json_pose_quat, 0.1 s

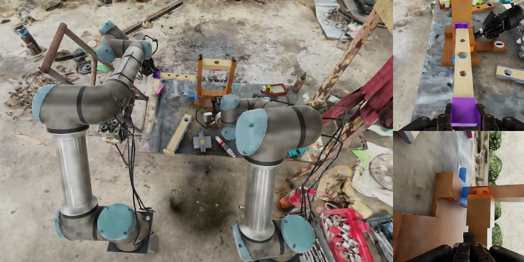R 678 -24 66, 90 23 -37, 37 7 93, 0. L 747 295 186, -1 -60 -80, -100 1 0, 36. Camera -135 47 1015, 54 1 -84, 6 -100 2
{"right": {"position": [0.678, -0.024, 0.066], "rotation": [0.339, 0.517, 0.647, 0.446], "gripper": 0.000}, "left": {"position": [0.747, 0.295, 0.186], "rotation": [0.224, 0.669, -0.673, 0.221], "gripper": 0.036}}

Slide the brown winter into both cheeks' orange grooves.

{"right": {"position": [0.681, -0.025, 0.065], "rotation": [0.339, 0.516, 0.647, 0.447]}, "left": {"rotation": [0.224, 0.669, -0.674, 0.221], "gripper": 0.000}}
